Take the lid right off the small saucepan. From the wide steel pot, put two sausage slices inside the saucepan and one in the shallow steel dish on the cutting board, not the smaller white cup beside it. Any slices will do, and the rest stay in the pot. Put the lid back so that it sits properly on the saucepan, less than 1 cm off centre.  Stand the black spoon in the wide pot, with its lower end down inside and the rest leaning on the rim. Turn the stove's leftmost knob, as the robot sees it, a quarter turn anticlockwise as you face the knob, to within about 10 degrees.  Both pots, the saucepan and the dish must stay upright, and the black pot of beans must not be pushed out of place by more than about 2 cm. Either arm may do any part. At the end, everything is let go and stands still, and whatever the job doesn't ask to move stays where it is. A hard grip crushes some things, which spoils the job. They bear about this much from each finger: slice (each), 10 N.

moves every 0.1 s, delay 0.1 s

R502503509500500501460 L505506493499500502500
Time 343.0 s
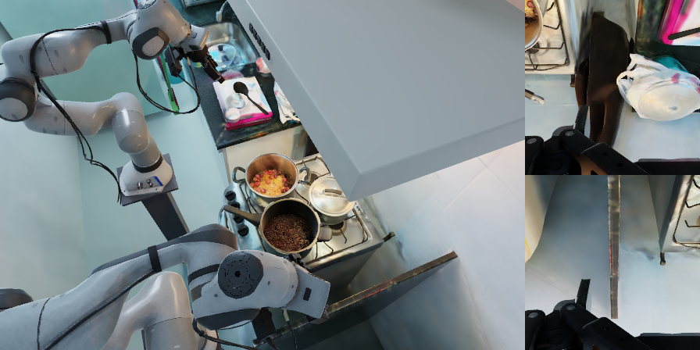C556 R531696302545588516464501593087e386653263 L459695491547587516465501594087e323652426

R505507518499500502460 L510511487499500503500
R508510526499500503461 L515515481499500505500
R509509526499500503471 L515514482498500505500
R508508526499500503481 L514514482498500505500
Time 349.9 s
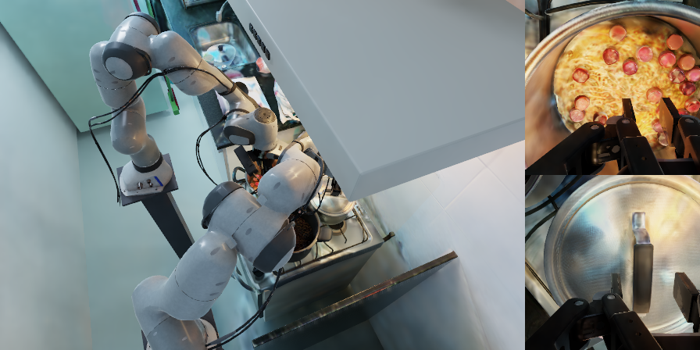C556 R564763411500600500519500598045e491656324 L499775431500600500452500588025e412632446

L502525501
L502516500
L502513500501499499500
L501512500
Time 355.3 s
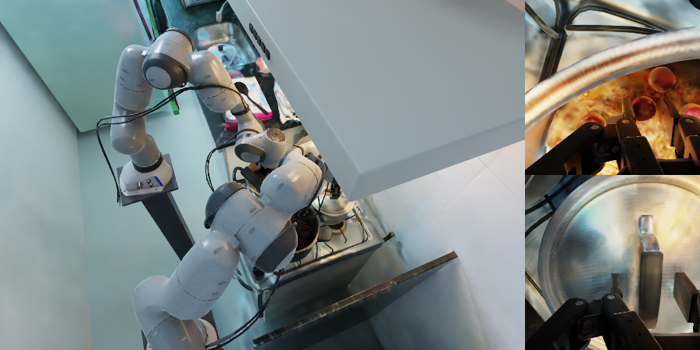C556 R564769410500600500517500598045e492658325 L497797423487598488434501575025e431644449

L501506501
L500500500
hold
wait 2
R500500500500500500460
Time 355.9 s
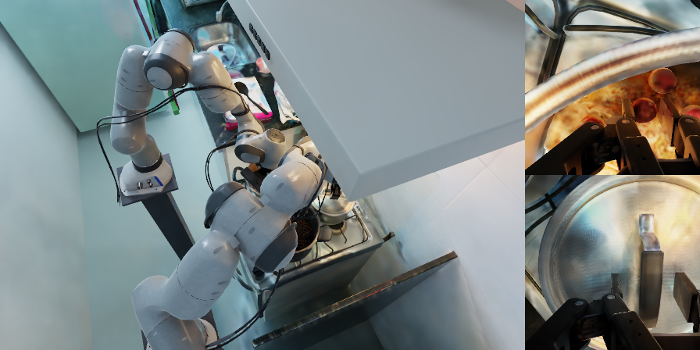C556 R564769410500600500517500598045e492658325 L497797423487598488434500575025e431644449

R500500500500500500460 L500499501
R500500500500500500460 L500499501500500500492
R500500500500500500469 L500499500500500500492
R500500500500500500479 L500500500500500500494
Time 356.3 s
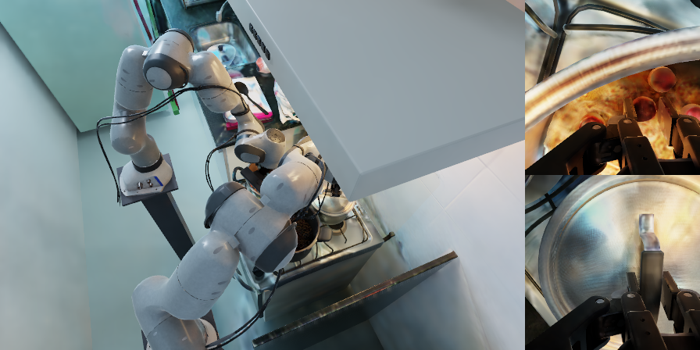C556 R564769410500600500517500598017e492658325 L497797423487599488434500575017e431644449

R500500500500500500483
R500494500500500500483 L500494500
R500489500500500500483 L500489500
R500479500 L499478500
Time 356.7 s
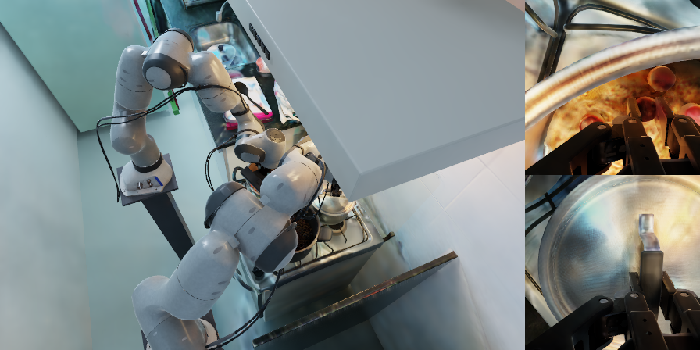C556 R565767410500600500517500598017e492657324 L497795423487599489434500575017e429643448

R500473500 L499472499
R500466500 L499460499
R501462500 L499452499
R501462501 L498451499
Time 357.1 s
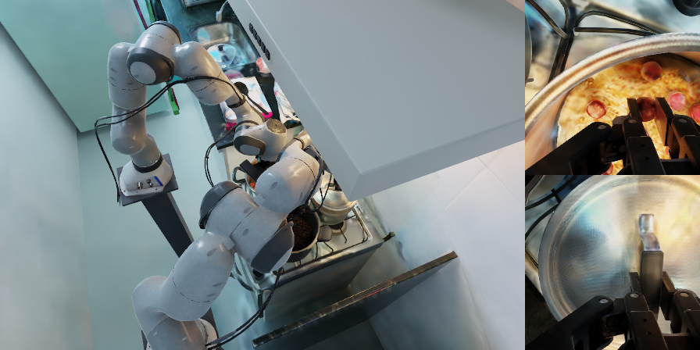C556 R566754410501600500518500598017e490654323 L498779423488599489434500575017e420637447

R501465501 L498455500
R500482501 L499477500
R499494500 L500494499
R498502500 L500505498
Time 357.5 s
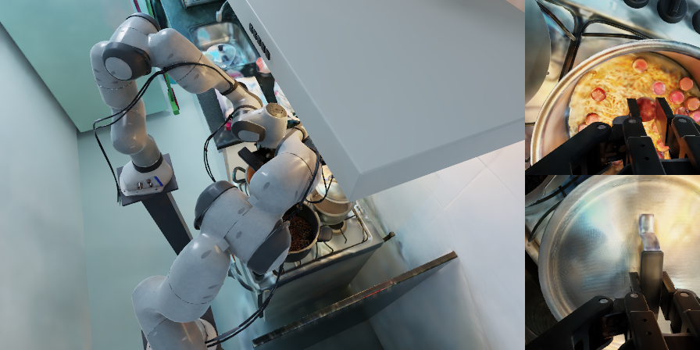C556 R566745410500600499518500598017e488652322 L497768423487599489434500575017e410632445

L501502499
R499498500
R499498500
hold
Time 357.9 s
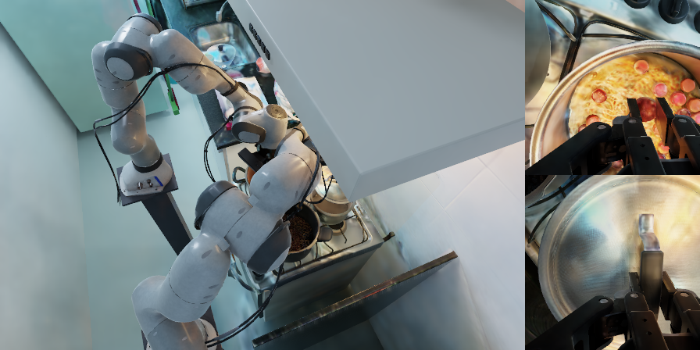C556 R566745410500600500517500598017e488652322 L497768423487599489434500575017e411632445

hold
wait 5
R501500490 L508494498500504500500
R501500480 L516488497500508499500
R501499472 L524484496500509499500
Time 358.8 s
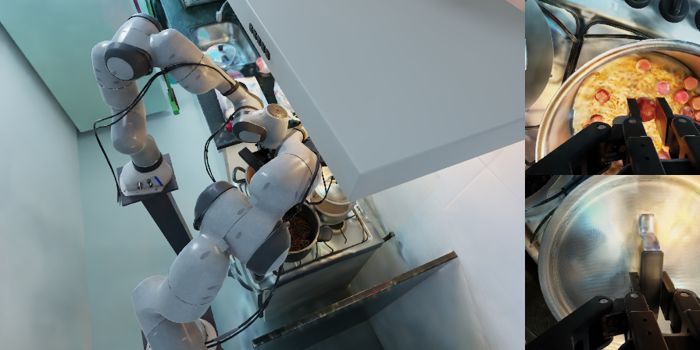C556 R566745406500600500517500598017e487650320 L500765422488599489439501579017e412633446

R501499472 L524486496500510499500
R501500473 L525490495501511499500
R501501473 L526491495501511498500
R501500473 L527494494501512498500
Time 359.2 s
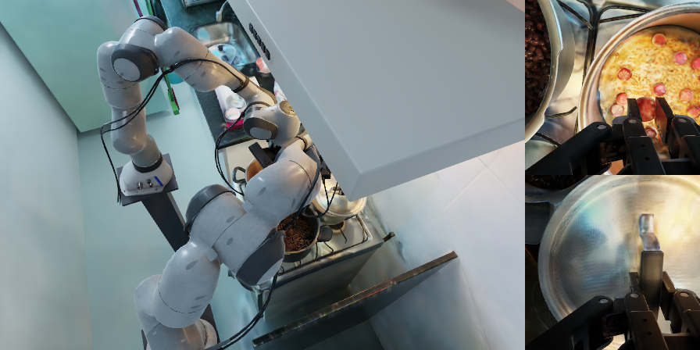C556 R567745395500600500517500598017e484644314 L510760420489599491452503588017e417635446

R501500473 L527495495501512499500
R501500473 L528497495501512499500
R501500472 L528498495501512498500
R501500473 L527500495501512498500
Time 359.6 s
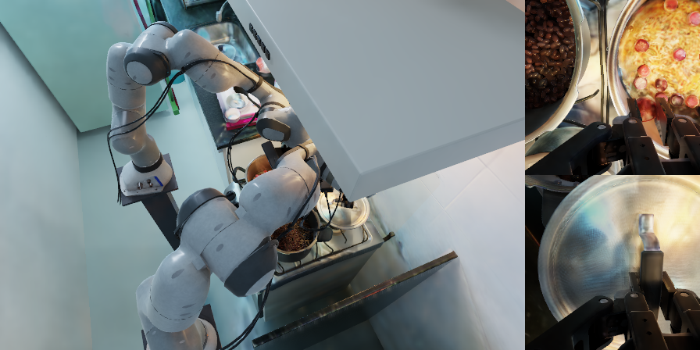C556 R567745383500600500517500598017e481640309 L522759418490599493470503595017e424639447

R501499473 L528500495501512498500
R501500473 L529499495501511499500
R501500473 L528499496501511499500
R501500472 L528499494501512498500
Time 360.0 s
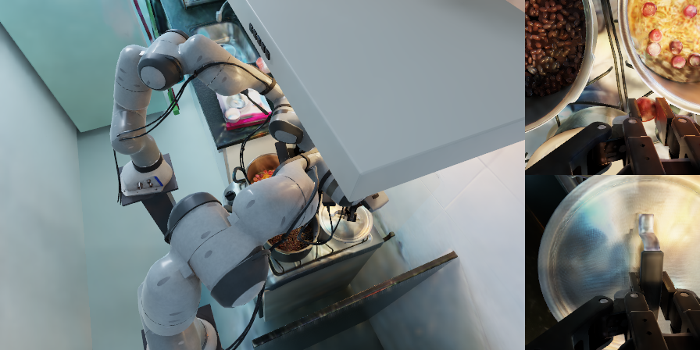C556 R568745371500600500517500598017e477637304 L533758416492600495487503599017e432645447

R501500473 L528499494501512498500
R501499473 L528499495501512498500
R502499473 L528499495501512498500
R502499475 L528499495501512498500
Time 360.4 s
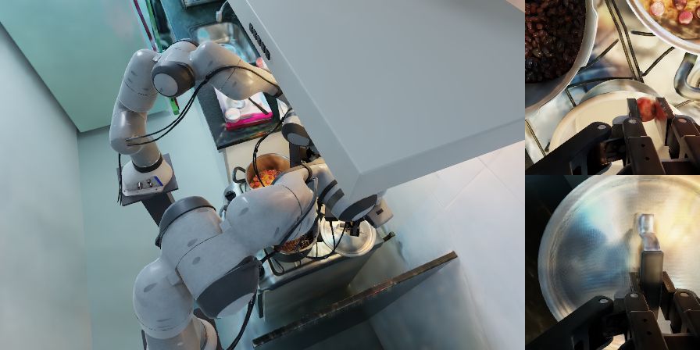C556 R568744359500600500517500598017e474634300 L545758413495600497506503600017e439652446

R501500478 L528499495501512499500
R500500489 L529499495501512499500
R500500498 L527499495501511498500
R501500502 L516500496501506499500
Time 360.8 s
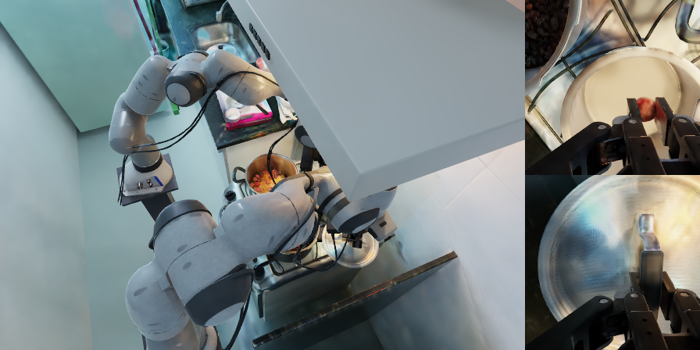C556 R568744354500600500517500599017e472633298 L556758411497600498523503597017e446659445

L513499497501506499500
L515499498501507499500
L517500497501506499500
L512501498501505499500
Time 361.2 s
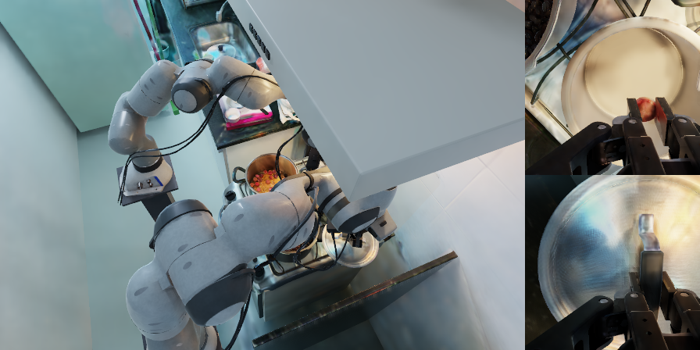C556 R569744354500600500517500598017e472633298 L561757410498600499532502595017e449665443

L510500498501504499500
L508499499501503500500
L508500498501503500500
L508501498501503499500
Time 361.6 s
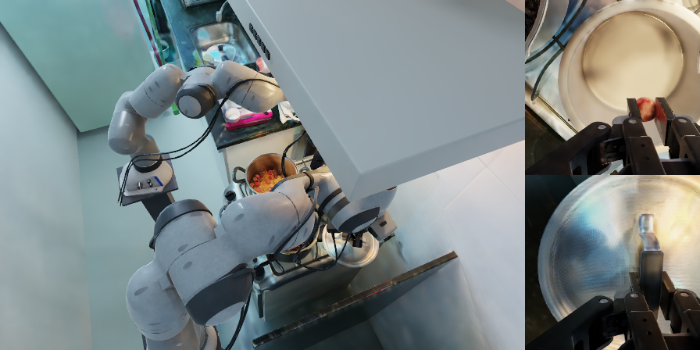C556 R569744354500600500517500598017e472633298 L565757409498600499537502593017e451669442

L508500499501503499500
L508500499501503499500
L505501500
hold
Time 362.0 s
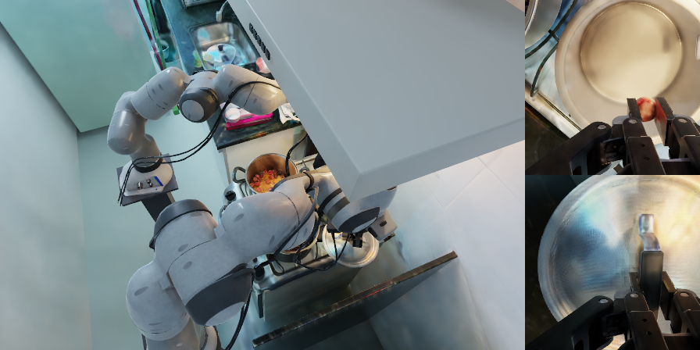C556 R569744354500600500517500598017e472633298 L567757409499600499540501591017e453672441

hold
hold
L501509500
L501518500
L502526499
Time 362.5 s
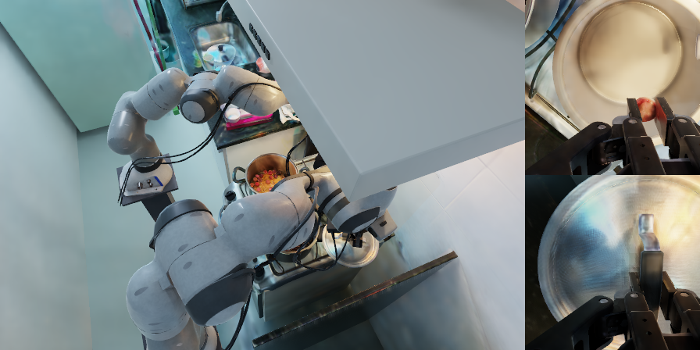C556 R569744354500600500517500598017e472633298 L567760409499600500541501591017e454673441

L502527500
L502525500
L502525500
L502525500
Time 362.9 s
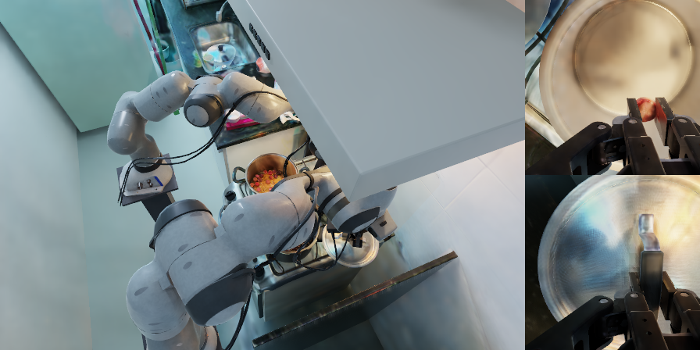C556 R569744354500600500517500598017e472633298 L568771409499600499541501591017e455677441

L502526500
L502526500
L502526500
L502525500
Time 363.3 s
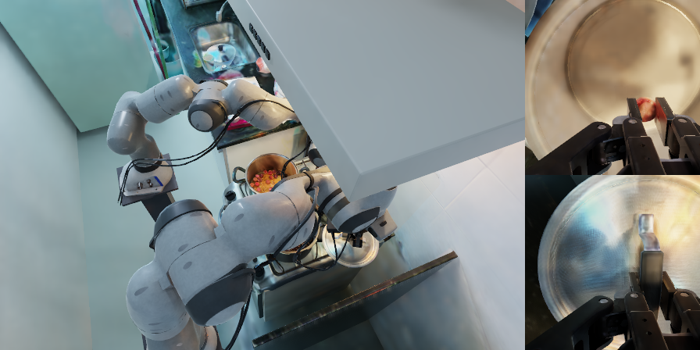C556 R569744354500600500517500598017e472633298 L568782409499600499540501591017e457682440

L502523500
L502514500
L502511500
L501510500
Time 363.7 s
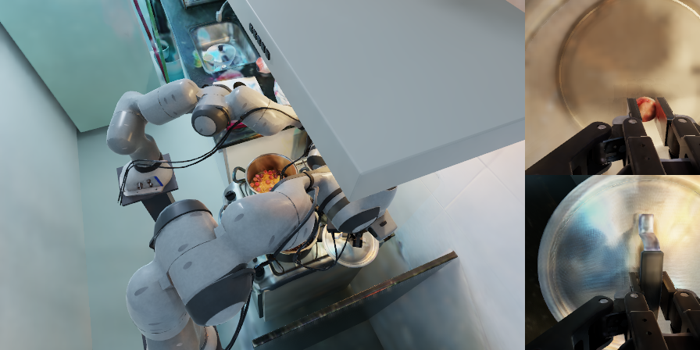C556 R569744354500600500517500598017e472633298 L568789409499600499540501591017e458687440

L501514499
L502512499
L502506500
L501505500
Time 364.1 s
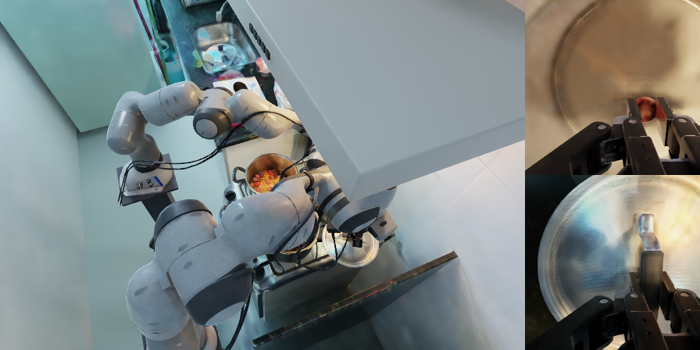C556 R569744354500600500517500598017e472633298 L568793409499600499540501591017e459689440

L501507500
L501509500
L501508500
L501504500501500500509
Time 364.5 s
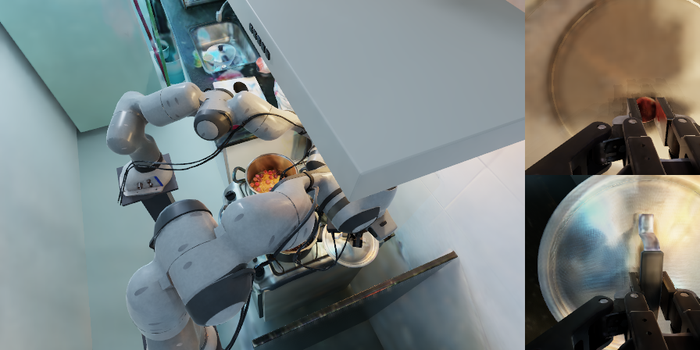C556 R569744354500600500517500598017e472633298 L568796409499600499540501591017e459690439

L501501500501500500509
L501500500500500500506
hold
hold
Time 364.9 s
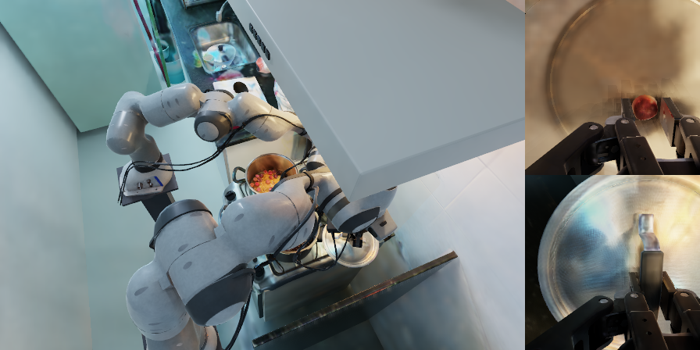C556 R569744354500600500517500598017e472633298 L568796409499600500540500591026e459691439

hold
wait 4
L500489500500501500500
L500478500
L499461500501502500500
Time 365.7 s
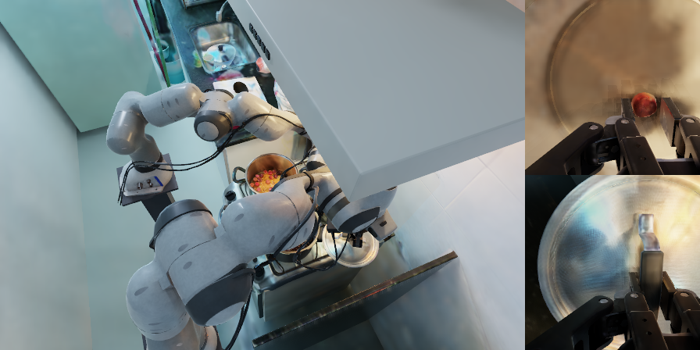C556 R569744354500600500517500598017e472633298 L569793409500600500541500591026e459688439

L498454501501504500500
L497450501500504501500
L496449502499504501500
L488455506500506501500
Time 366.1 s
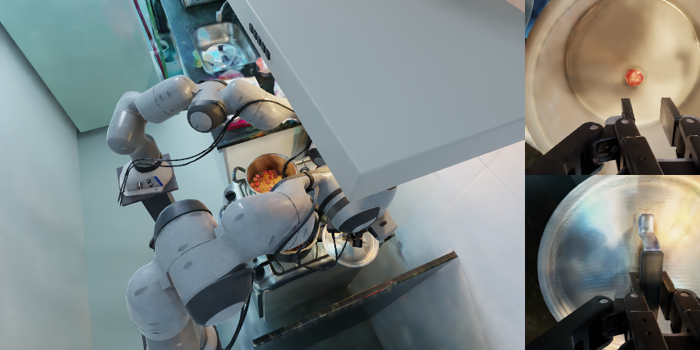C556 R569744354500600500517500598017e472633298 L569772409500600500547500588026e455677440

L480462508500508501500
L475478510500508500500
L476488512500507500500
L474497512500507500500
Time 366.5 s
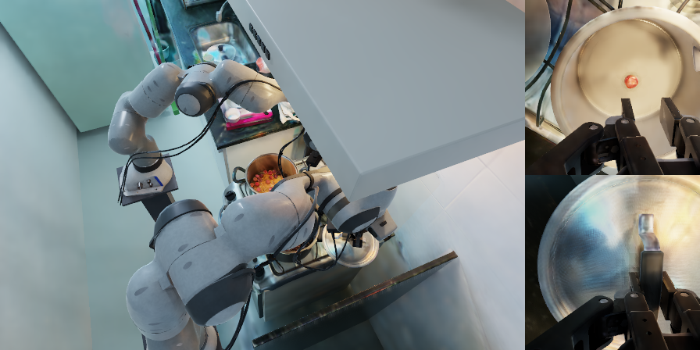C556 R569744354500600500517500598017e472633298 L560760413499600500557500582026e448664444

L474498512500507500500
L473498513500507500500
L473499512500507500500
L474500511499507499500
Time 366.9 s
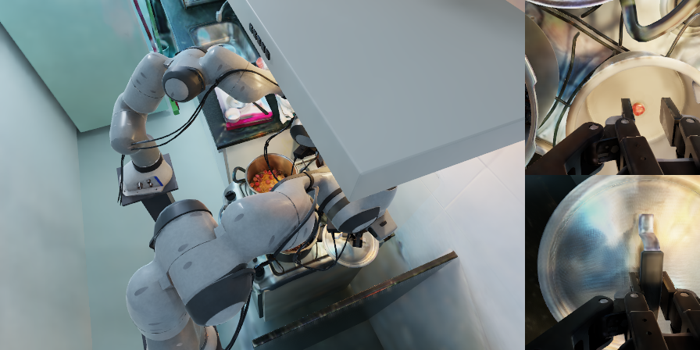C556 R569744354500600500517500598017e472633298 L549760418499600501565500576026e441654448

L473500512499507499500
L473500513500507500500
L474499512500507500500
L474499511500507500500
